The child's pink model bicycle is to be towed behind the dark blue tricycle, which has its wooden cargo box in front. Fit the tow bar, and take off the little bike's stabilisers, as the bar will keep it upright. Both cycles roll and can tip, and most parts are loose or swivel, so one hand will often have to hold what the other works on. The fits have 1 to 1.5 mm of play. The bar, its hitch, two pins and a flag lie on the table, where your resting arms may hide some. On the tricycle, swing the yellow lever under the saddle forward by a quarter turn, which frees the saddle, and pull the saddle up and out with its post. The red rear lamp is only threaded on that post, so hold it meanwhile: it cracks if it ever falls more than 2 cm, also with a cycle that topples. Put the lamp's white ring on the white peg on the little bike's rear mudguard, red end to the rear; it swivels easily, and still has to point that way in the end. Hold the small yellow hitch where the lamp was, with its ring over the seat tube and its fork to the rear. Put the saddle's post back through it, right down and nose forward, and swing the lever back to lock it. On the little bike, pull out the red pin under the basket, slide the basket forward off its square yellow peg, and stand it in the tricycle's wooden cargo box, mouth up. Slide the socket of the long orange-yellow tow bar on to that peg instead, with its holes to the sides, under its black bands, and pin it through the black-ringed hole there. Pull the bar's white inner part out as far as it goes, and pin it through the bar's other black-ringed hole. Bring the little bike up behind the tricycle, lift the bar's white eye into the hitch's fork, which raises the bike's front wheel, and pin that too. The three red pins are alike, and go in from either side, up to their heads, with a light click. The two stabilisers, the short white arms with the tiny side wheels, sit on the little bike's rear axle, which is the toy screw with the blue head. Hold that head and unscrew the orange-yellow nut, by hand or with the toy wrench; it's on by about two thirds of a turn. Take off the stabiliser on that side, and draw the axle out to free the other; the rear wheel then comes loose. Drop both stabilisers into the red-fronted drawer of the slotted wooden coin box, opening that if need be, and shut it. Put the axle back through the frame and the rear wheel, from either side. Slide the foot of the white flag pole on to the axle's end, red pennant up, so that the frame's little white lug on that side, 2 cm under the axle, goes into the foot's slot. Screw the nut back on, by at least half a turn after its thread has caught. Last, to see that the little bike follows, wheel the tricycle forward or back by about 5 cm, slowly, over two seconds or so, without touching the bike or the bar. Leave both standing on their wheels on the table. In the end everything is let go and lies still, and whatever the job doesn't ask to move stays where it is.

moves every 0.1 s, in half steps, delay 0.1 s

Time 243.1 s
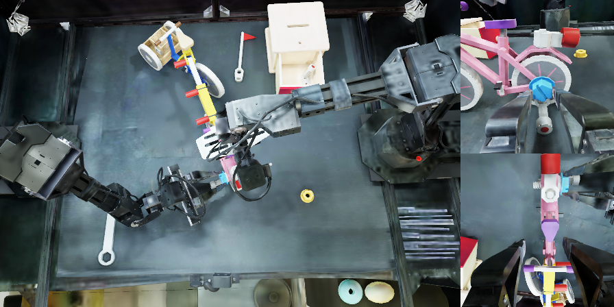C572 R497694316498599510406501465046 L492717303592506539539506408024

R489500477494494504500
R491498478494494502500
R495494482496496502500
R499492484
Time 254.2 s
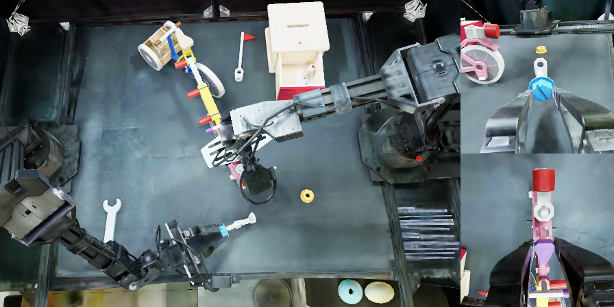C572 R498701314496600506410499457023 L492718272590506544543507410024

L471482561
L475486571
L478492579
L482496575
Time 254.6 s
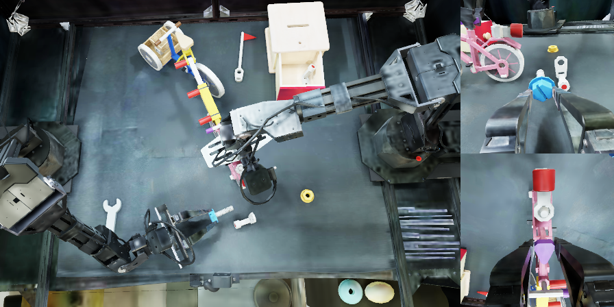C572 R498701314496600506410499457023 L486717281590506542542506410024

L485498567
L487500553
L492502544
L498502538
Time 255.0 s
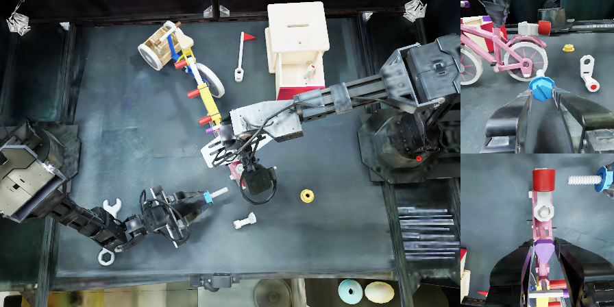C572 R498701314496600506410499457023 L483717292590506543542506410024

L500500534
L501500530
L501498522
L507500516
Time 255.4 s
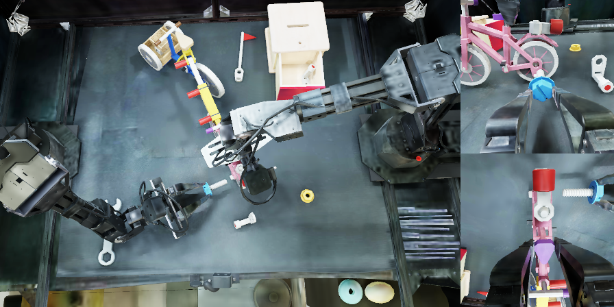C572 R498701314496600506410499457023 L482717297590506543542506410024

L511500515
L515500515
L515502513
L512502509
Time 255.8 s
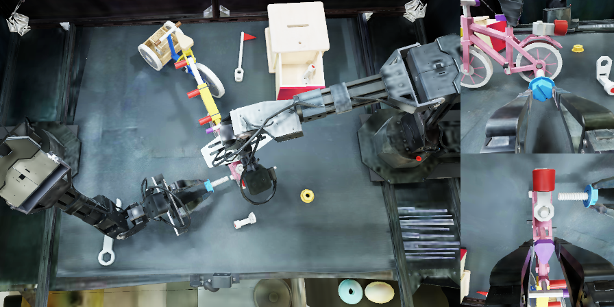C572 R498701314496600506410499457023 L484717299590506543542506410024

L508500504
L508502500
L506500500
L506500502
L506500502
L506500500
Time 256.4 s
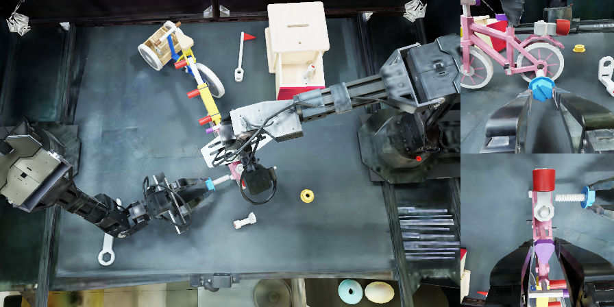C572 R498701314496600506410499457023 L484717299590506543542506410024

L504502502
hold
hold
L498504500
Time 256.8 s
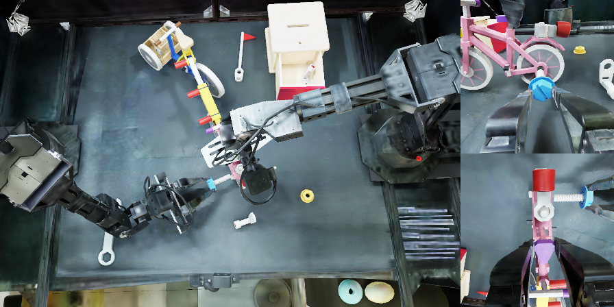C572 R498701314496600506410499457023 L485717299590506543543506410024

hold
L504502500
L508506502500500504490
L508504504
L504502504
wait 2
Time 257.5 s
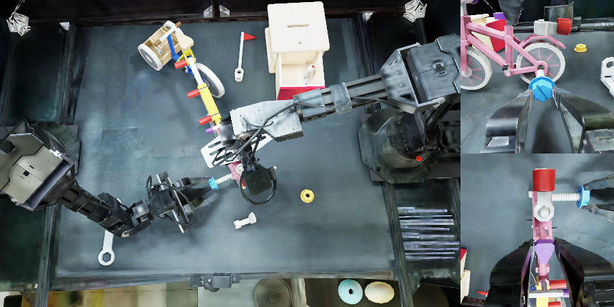C572 R498701314496600506410499457023 L486718300590507543543507410024

hold
L506496502
L512496505
L512494507
L512494507
L514496507
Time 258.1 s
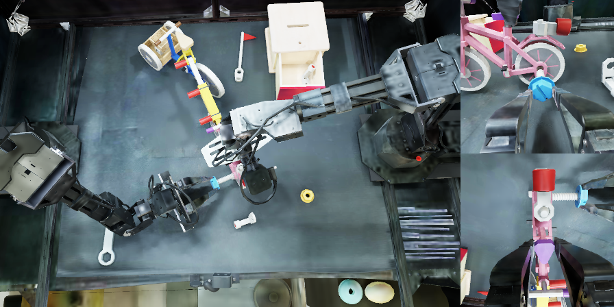C572 R498701314496600506409499458023 L487718300590508543542507410024

L516496509
L518496511
R496500498 L519496513
L520496511
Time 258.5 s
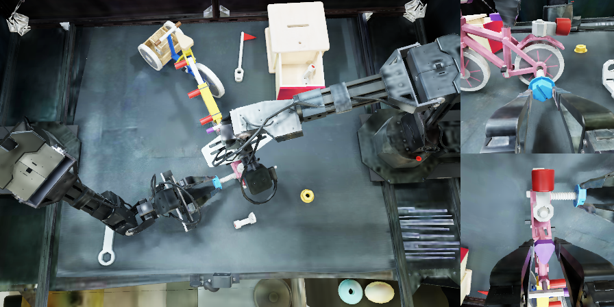C572 R499701315497600506410500457023 L489718301590508543542507410024

R496500496 L519496513
R496500496 L500500500500500500490
R494500496 L500500500
R494500496
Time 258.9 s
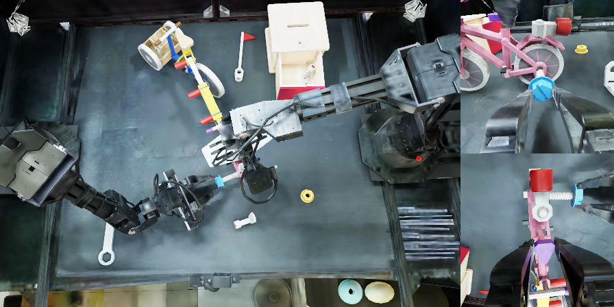C572 R499701315497600507410500457023 L490718301590508543542507410024

R494500496
R496500496
R496500496 L492498498
R494500496 L486498495
R496500496 L482498495
L484498495
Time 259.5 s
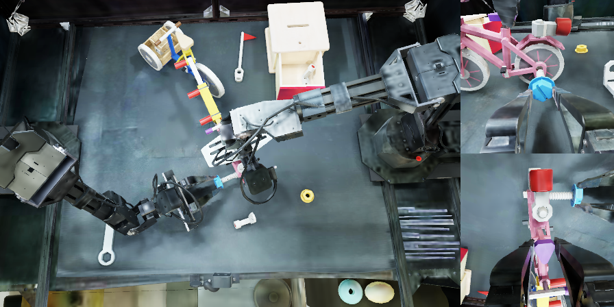C572 R498701314496600506410499457023 L489718301590508543543507410024

L484494495498500498490
L480494495
L478492493
L480492491
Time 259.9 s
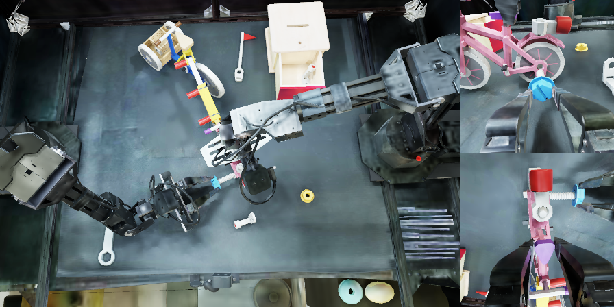C572 R498701314495600506410498457023 L487718300590508543543508410024

L484492493
L488490497
L492492500
L494492500
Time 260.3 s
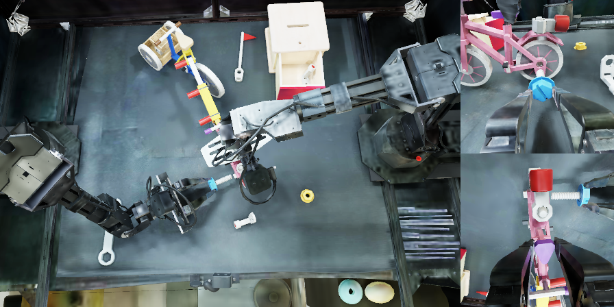C572 R498701314495600506409498457023 L486718300590508543543508410024

L494492500
L494492500
L494494498
L498496496
hold
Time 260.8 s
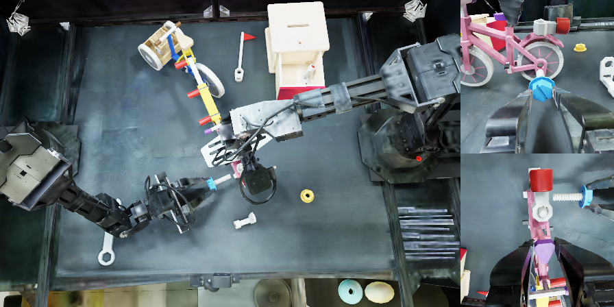C572 R498701314495600506409498458023 L485717299590508543543507410024

hold
hold
L504502504502498494490
L510502506504498490490
L510508504506500492490
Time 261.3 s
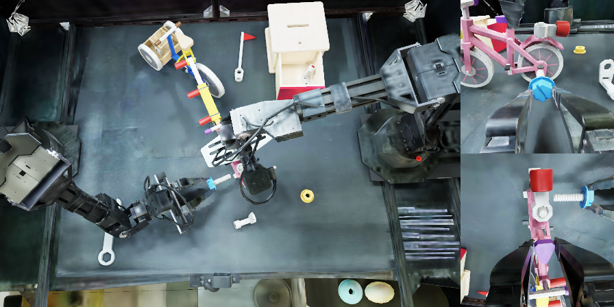C572 R498701314495600506409498458023 L485716299590506543543506410024

L514512505504500492490
L518512509504498490490
L518514509504498492490
L512512507
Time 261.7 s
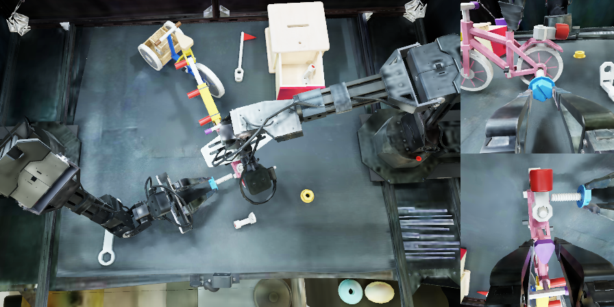C572 R498701314495600506409498457023 L486717300590500543543506410024

L508510506
L506508504
L506508502
L506510502
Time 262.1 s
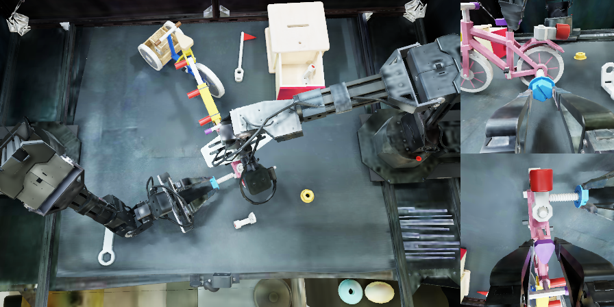C572 R498701314495600506409498457023 L487717300590498543543506410024

L504506504
L502506504
hold
hold
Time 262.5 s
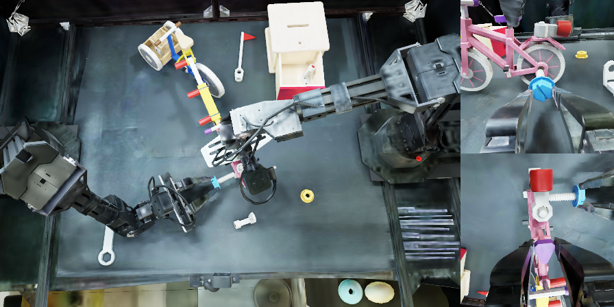C572 R498701314495600506409498457023 L487718301590498544544506410024

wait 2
L506498502
L512498503
L510500504
L512500505
L514500507
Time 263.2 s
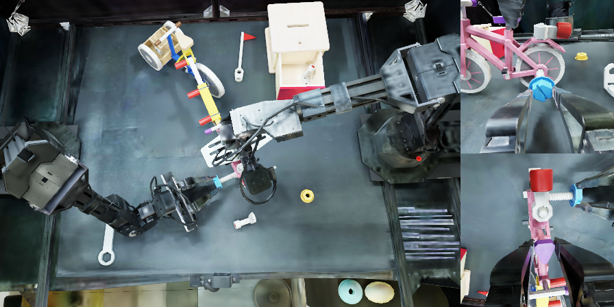C572 R498701314496600506409499457023 L489718301590498544544505410024

L514498507
L514500511
L516502509
L514502509
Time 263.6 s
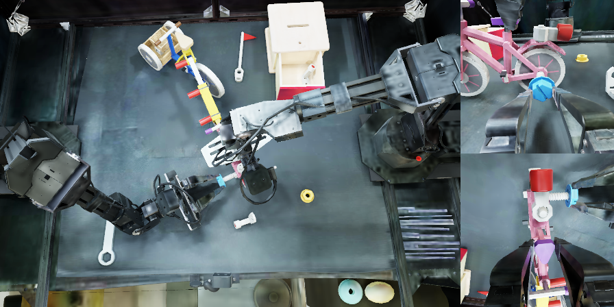C572 R498701314496600506410499457023 L491717302590498543544505410024

L514500507
L514500509
L514500507
L514500507
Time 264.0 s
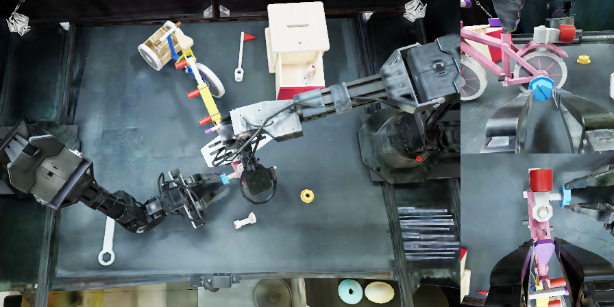C572 R498701314496600506410499457023 L494717303590498544544505410024

L514500507
L514500509
L514500509
L518500511
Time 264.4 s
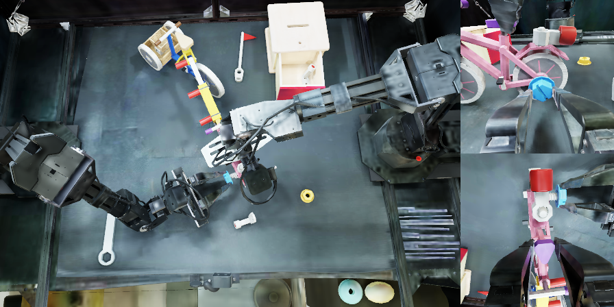C572 R499701314496600506410499457023 L495717303590498543543505410024

L518502511
R494500500 L500500500
R492498500 L500500500
R492500500
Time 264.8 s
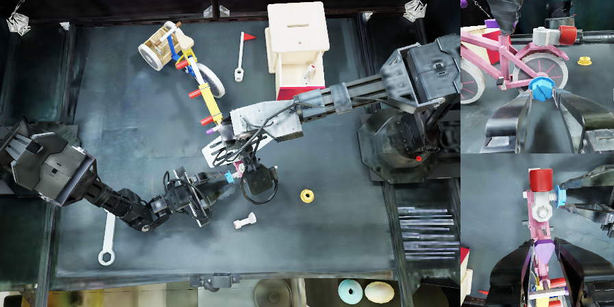C572 R499701314497600506410500457023 L496717304590498543543505410024

R494498502
R494498502
R494500500 L488502495
R494500500 L476502491
R494500500 L467504488
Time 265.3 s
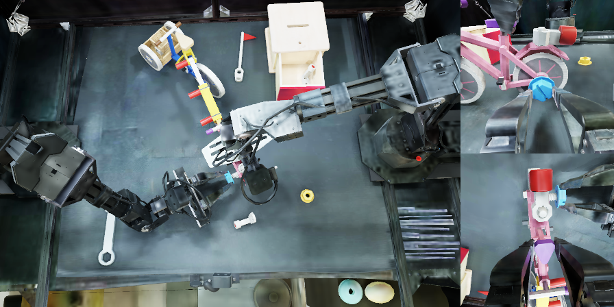C572 R499701314496600506410499457023 L496717303590498544544505410024

L465504486
L469504487
L476502489
L478502491
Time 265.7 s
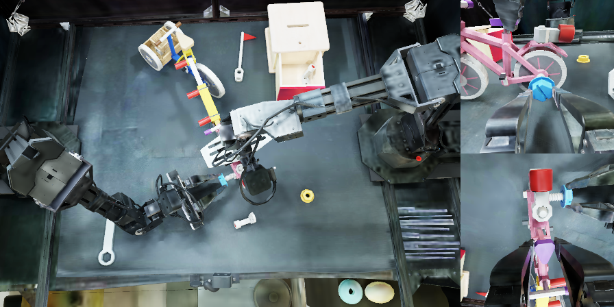C572 R498701314495600506410498457023 L492718302590497544544506411024

L478504493
L476504491
L476502491
L476500491
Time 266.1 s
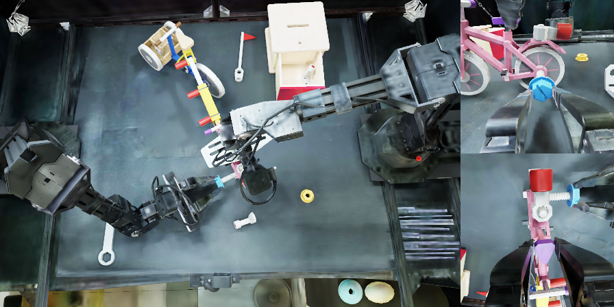C572 R498701314495600506410498457023 L489718301590497544544506410024

L482500493
L488498497
L492496498
L494496498
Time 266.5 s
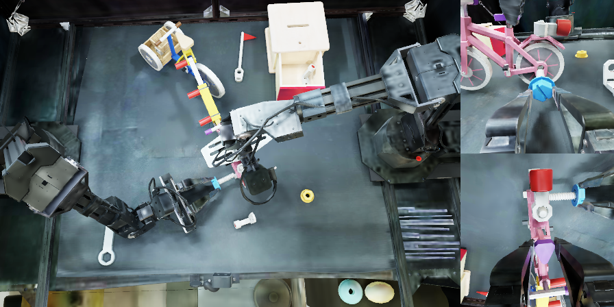C572 R498701314496600506410499457023 L488719300590498544544506411024

L494494498
L494496498
L494496498
L498494496
L500494498
hold
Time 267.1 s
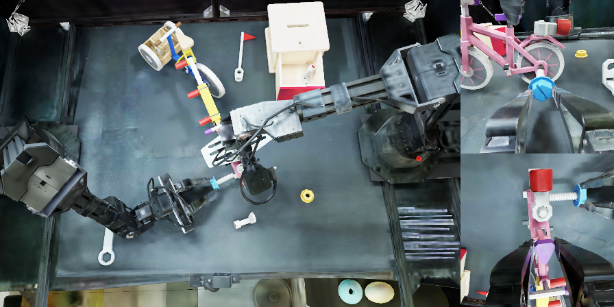C572 R498701314496600506410498457023 L487719300590498544544506410024

hold
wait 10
L504502500500500502490
L510500504498500504490
L510498502
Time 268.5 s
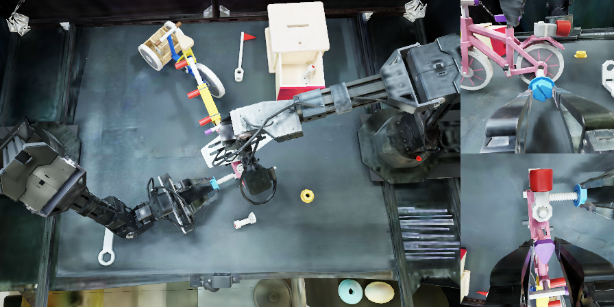C572 R498701314496600506410498457023 L487718300590499544544506410024

L506500504
L504500506
L504500504
L504500506
L504498506
L504500506
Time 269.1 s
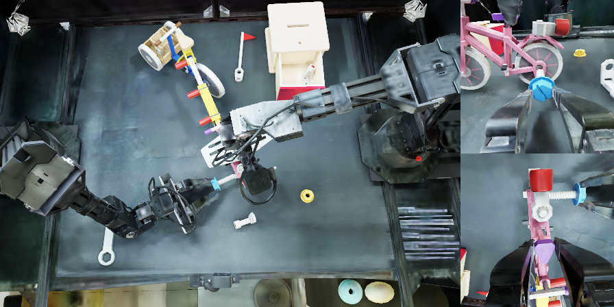C572 R498701314496600506410498457023 L488719300590500543543506410024

hold
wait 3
L506500500
L512500503
L512500503
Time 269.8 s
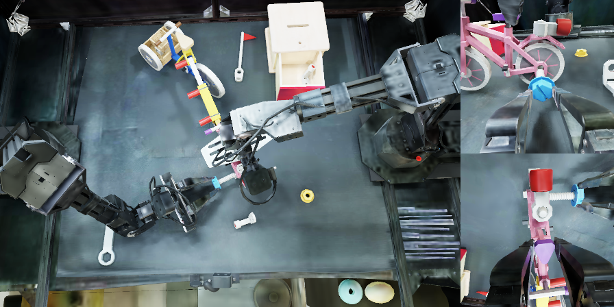C572 R498701314496600506410498457023 L488718300590500544543506410024

L512500505
L516498509
L516500509
L518498509
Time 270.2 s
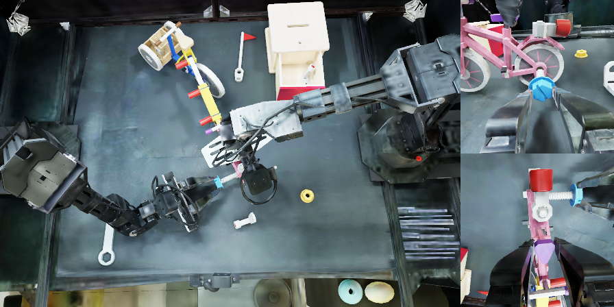C572 R499701314497600506410500457023 L490718301590501543543506410024

R496498498 L500500500
R494498498 L500500500
R494498498
R496498498
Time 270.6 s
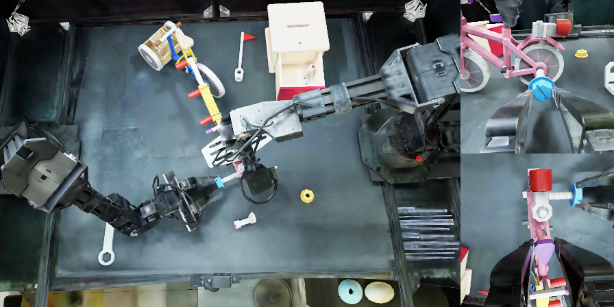C572 R499701314497600507410500457023 L490718301590501543543506410024

R496498498
L496500498
R496498498 L490500498
L486500495
L482502493
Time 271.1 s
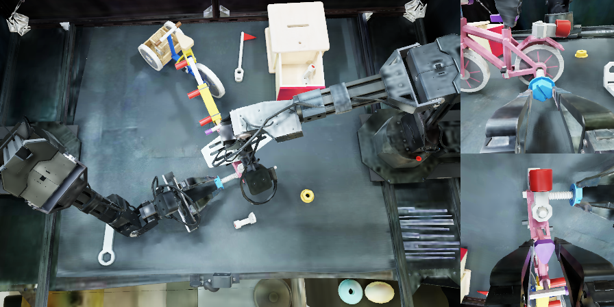C572 R498701314496600506410499457023 L489718300590500544544506410024

L480504495
L484504495
R504500502 L486506495
L490504498
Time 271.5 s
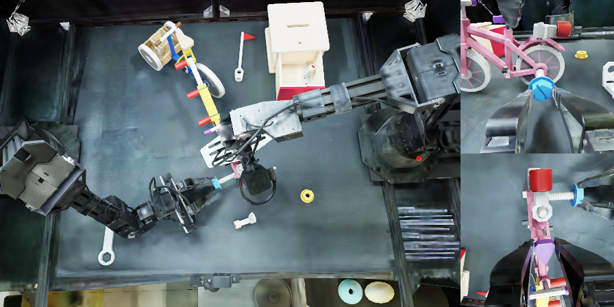C572 R498701314495600506410498457023 L488718300590500544544506411024

L492504498
L492504498
L492504498
L494502496
L496500498
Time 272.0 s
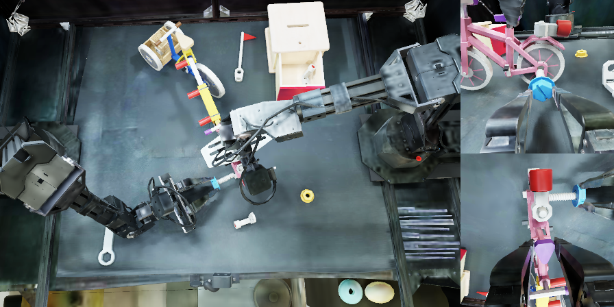C572 R498701314496600506410498457023 L487718300590500544544506410024

hold
hold
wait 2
R504500500498498506490 L502496500
R506500500497498512490 L504494502
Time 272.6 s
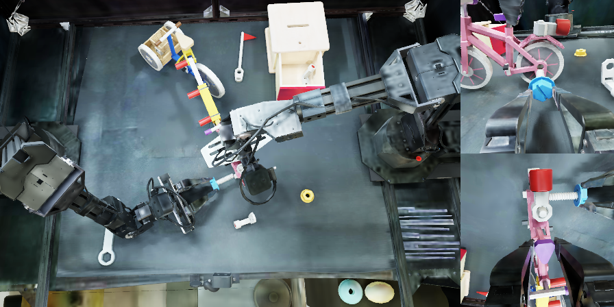C572 R498701314495600506410498457023 L487718300590500544544506410024

R512500503497500514490 L506492500
R514498503495500514490 L508488500500498502490
R514500505498500508490 L506492500
R510502504 L504494502
